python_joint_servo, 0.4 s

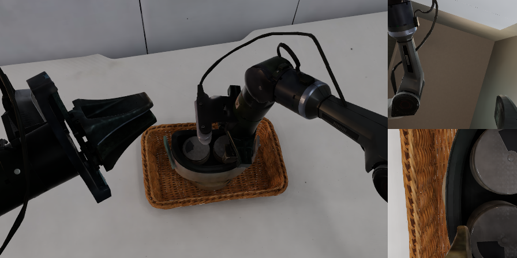R joints 27 116 -89 10 59 -62, 371 -81 138, 3 23 -97, 99 -13 0, 66. L joints -9 64 -66 -90 63 -24, 240 72 535, 31 -95 3, 32 13 94, 14. Camera 8 62 926, 46 -10 -89, -21 -98 0
right.servo_j([0.475, 2.026, -1.552, 0.178, 1.029, -1.075])
right.gripper.move(0.066)
left.servo_j([-0.161, 1.124, -1.144, -1.566, 1.094, -0.420])
left.gripper.move(0.014)

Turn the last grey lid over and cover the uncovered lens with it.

right.servo_j([0.484, 1.913, -1.578, 0.169, 1.105, -1.055])
right.gripper.move(0.067)
